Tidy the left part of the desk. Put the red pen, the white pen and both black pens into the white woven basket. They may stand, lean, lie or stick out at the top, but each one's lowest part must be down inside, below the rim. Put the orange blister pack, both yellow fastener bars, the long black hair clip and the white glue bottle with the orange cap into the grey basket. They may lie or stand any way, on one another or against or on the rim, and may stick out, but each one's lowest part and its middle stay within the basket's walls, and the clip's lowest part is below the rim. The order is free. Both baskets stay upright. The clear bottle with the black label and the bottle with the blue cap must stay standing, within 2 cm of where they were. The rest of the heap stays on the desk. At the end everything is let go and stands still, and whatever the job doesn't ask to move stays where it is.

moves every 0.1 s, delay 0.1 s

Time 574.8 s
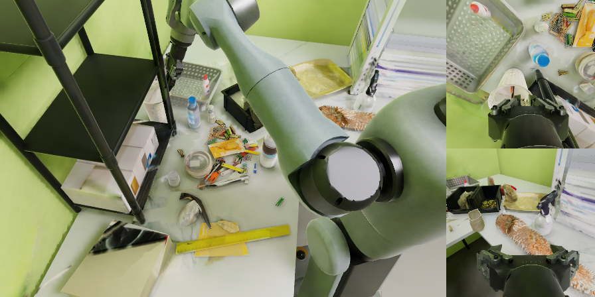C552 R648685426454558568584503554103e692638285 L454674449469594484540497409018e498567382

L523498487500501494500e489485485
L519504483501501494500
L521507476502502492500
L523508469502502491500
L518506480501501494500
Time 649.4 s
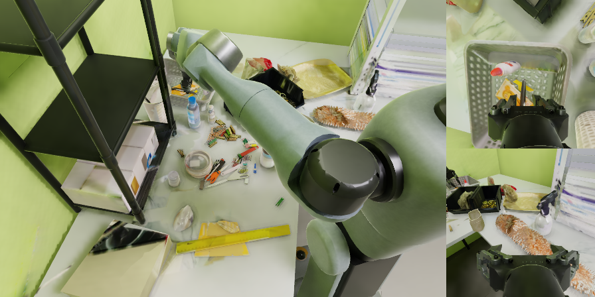C552 R648685426454558568584503554103e692638285 L464707489492594534478532408034e493594385

hold
L500485496
L501471493
L500457494
L502455495
L502454496
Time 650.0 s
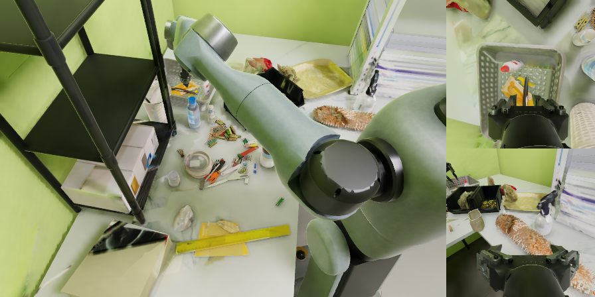C552 R648685426454558568584503554103e692638285 L464692487492594534478532408034e490583381

L501453496
L500453496
L501453497
L501472498
L501491500
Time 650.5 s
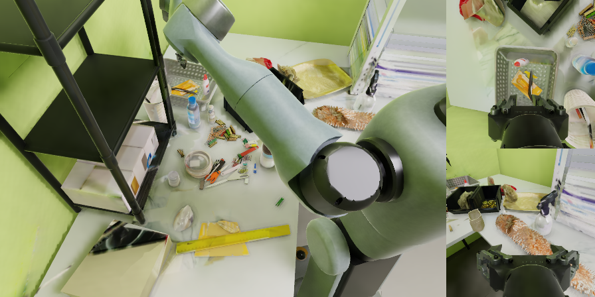C552 R648685426454558568584503554103e692638285 L464669486491593535478533408034e489570376

L501504497
L500503498
L499502499
L499502499
hold
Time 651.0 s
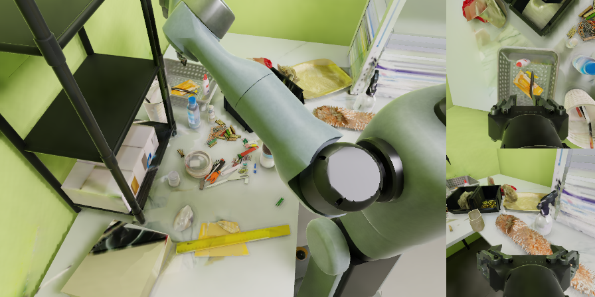C552 R648685426454558568584503554103e692638285 L465670486492594534478532408034e489569376

hold
hold
hold
hold
hold
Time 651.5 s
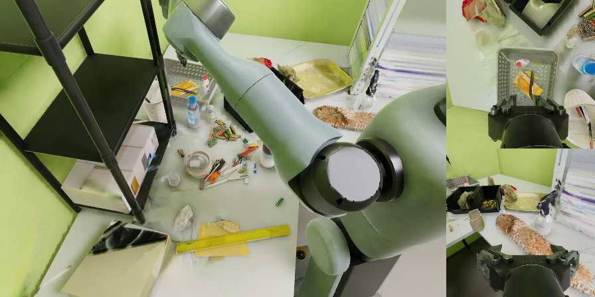C552 R648685426454558568584503554103e692638285 L465670486492594534478532408034e489569376

hold
hold
hold
hold
hold
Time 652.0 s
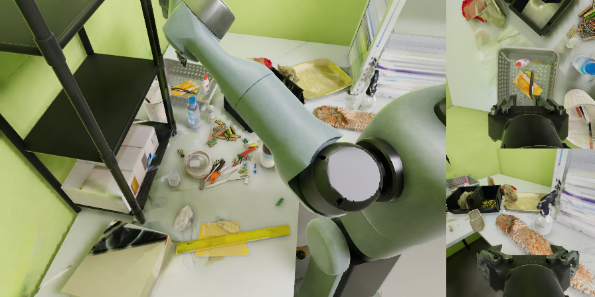C552 R648685426454558568584503554103e692638285 L465670486492594534478532408034e489570376

hold
hold
hold
hold
hold
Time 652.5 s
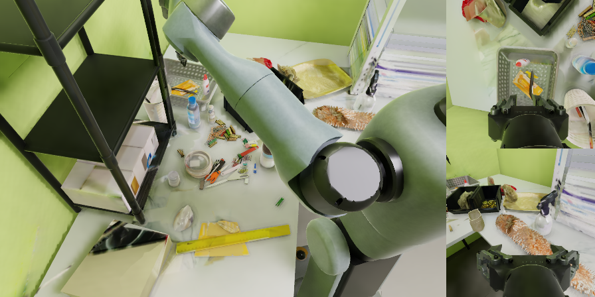C552 R648685426454558568584503554103e692638285 L465670486492594534478532408034e489570376

done
